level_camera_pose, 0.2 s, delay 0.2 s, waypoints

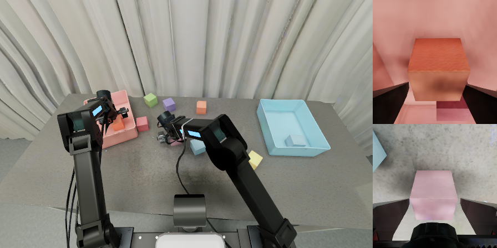R -80 711 456, -10 90 42, -97 1 -25, 83. L -421 702 575, -17 90 40, -92 0 -38, 72. Camera 759, -2 80 60, 100 2 0
R480678364490590542403501475083 L395675394483590540408500462072

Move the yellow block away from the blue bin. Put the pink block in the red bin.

R480674364490590542403501475084 L395673393484590541407500462072
